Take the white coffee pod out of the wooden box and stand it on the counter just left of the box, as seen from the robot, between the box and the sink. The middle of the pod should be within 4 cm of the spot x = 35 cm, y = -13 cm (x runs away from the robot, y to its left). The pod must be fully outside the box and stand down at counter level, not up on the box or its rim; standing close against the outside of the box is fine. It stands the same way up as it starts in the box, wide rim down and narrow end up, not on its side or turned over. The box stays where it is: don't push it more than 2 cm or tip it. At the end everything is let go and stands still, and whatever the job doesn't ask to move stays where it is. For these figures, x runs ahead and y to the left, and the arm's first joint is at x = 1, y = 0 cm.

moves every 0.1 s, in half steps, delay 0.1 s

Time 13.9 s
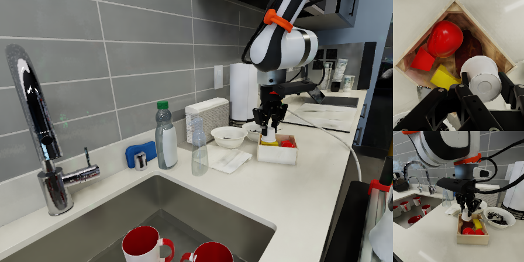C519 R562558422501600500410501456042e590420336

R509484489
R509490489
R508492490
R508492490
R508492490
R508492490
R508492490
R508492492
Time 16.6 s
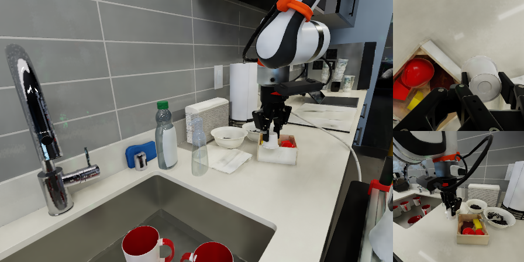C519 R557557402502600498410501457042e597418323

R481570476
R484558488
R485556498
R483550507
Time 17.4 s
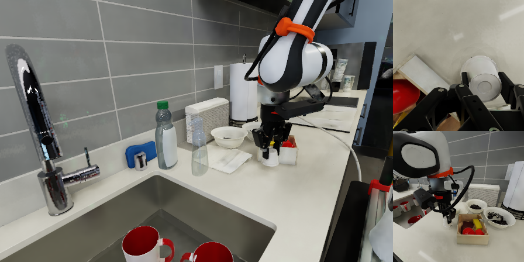C519 R556569397502600499410501457042e591419330

R483532507
R481530507
R481528507
R481526507
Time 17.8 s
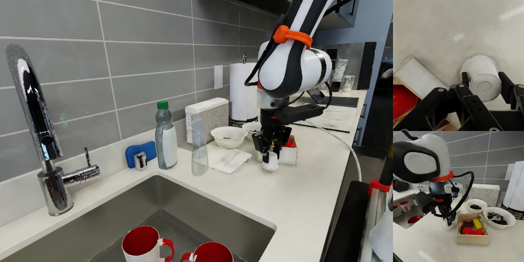C519 R556572397502600499410502456042e589419333

R481526507
R481522507
R481518507
R481514507
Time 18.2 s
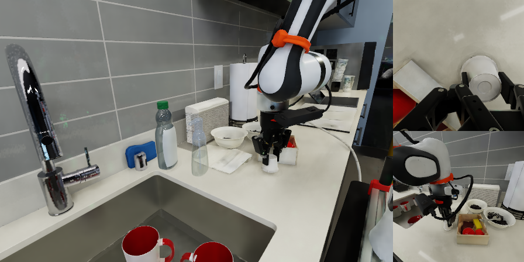C519 R556574397502600499410502457042e588420335

R482512509
R486512508
R488510509
R488508509
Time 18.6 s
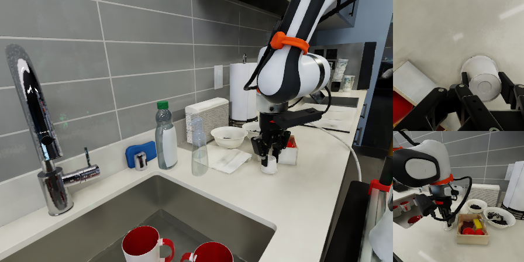C519 R555575397502600499410501457042e587420335

R488506509
R488506509
R488506509
R488506509
R488506509
R489506507
R493506506
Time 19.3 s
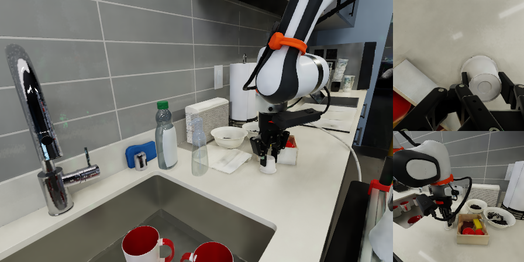C519 R554575397501600499409501458042e586420336

R497504503
hold
hold
hold
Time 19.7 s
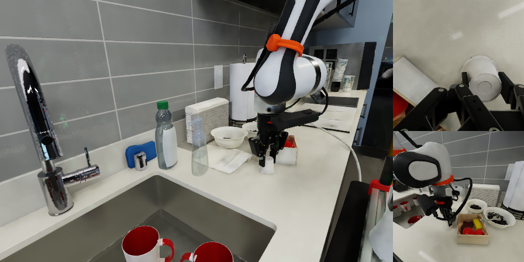C519 R554576398501600499410501457042e585421337

hold
R500500500501500502518
R500500500501500502518
R502500499500500500518
R501502498500500500510
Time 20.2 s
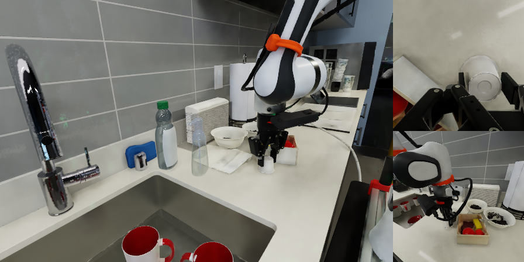C519 R554576398500600500410500457054e585421337

R501500498
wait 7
R502484499
R502468499
R502432499500500500514
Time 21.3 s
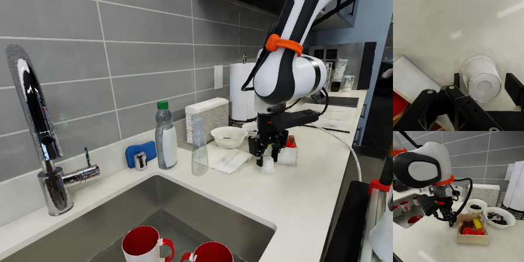C519 R554576398500600500410500457060e586420336

R503400497500500500514
R505376496499500498526
R509366495499500498517
R515398496501502498515
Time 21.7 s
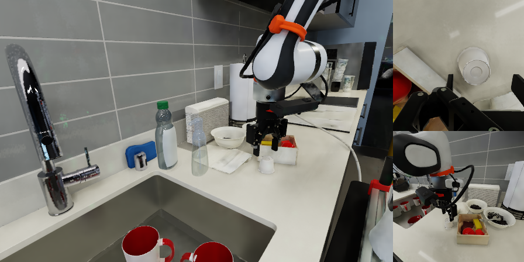C519 R552565398499600499410499457077e592418329

R519434495501502498508
R521468494
R523490494500502494500
R523498494500502492500
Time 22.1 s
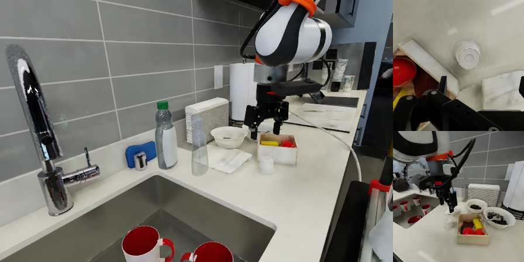C519 R551555399497600500410497456089e599418319

R523498494500502492500
R522496496500502494500
R522496496500504494500
R522496496500504494500
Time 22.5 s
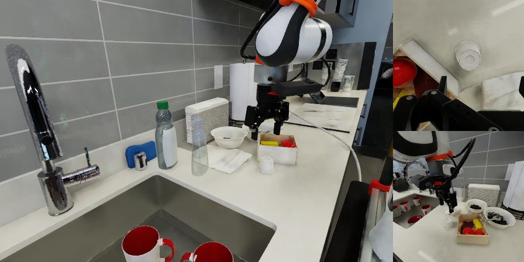C519 R551555398498600500410498456089e599418319

R522496496500504494500
R522496496500502494500
R520496497500502494500
R517496495
R514494496
R513494494
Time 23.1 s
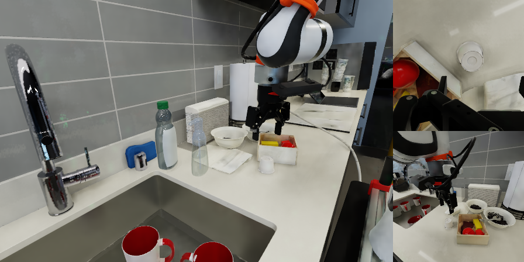C519 R552556398499600500410499456089e599418319

R514494496
R514494496
R514494496
R514494496
R514494496
R511494495
R507494496
R503496497
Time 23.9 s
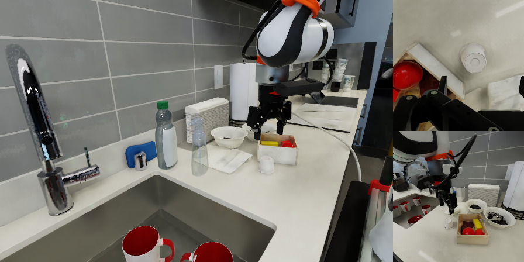C519 R554555398500600500410500457089e599418319

hold
hold
hold
hold
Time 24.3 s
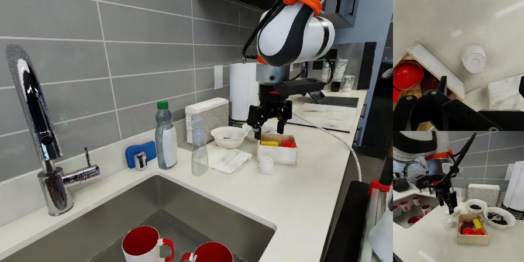C519 R554555398500600500410500457089e600418318

hold
hold
hold
hold
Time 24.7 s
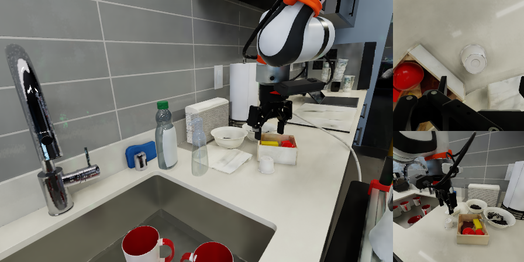C519 R554555398500600500410500457089e600418318

hold
hold
hold
hold
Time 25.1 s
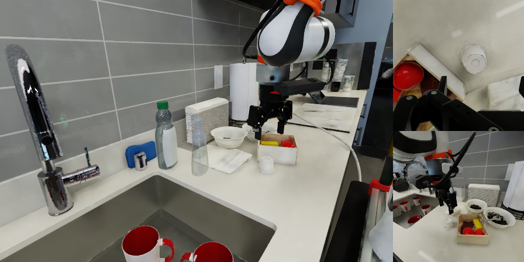C519 R554555398500600500410500457089e600418318

hold
hold
hold
hold
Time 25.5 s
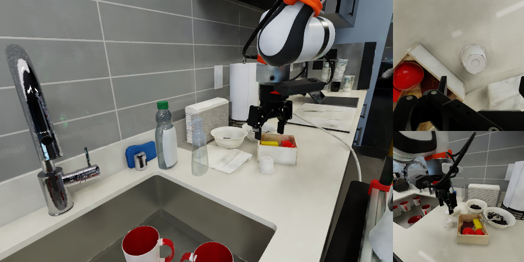C519 R554555398500600500410500457089e600418318

done
